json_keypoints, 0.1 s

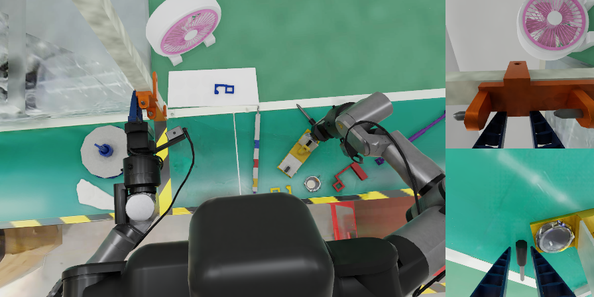R 369 -308 19, 15 10 -98, -55 84 0, 29. L 431 197 236, 100 -1 0, 0 0 -100, 28. Camera 129 3 1147, 17 -1 -99, -8 -100 0
{"right": {"points": [350.3, -320.1, 137.3, 382.1, -328.7, 19.4, 355.4, -287.8, 19.3]}, "left": {"points": [311.2, 197.6, 235.8, 431.1, 197.0, 211.6, 431.2, 196.8, 259.8]}}

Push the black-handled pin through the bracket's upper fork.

{"right": {"points": [350.3, -318.3, 135.1, 374.3, -314.9, 17.2, 363.4, -298.2, 17.2]}, "left": {"points": [311.2, 197.5, 235.7, 431.2, 196.9, 225.7, 431.2, 196.9, 245.7]}}
